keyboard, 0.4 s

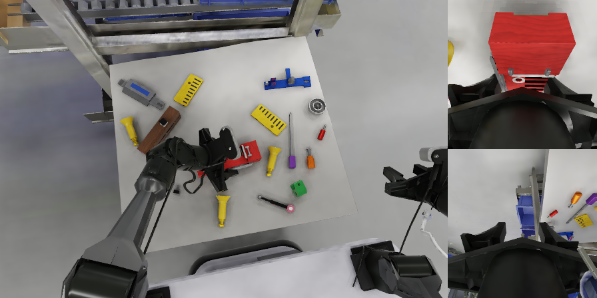R 393 605 122, -5 82 56, -100 0 -9, 54. L 18 726 173, 57 81 15, -29 3 96, 55. Camera 750, 1 96 27, 100 -1 0

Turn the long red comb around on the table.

R> x1 L> f1 x41
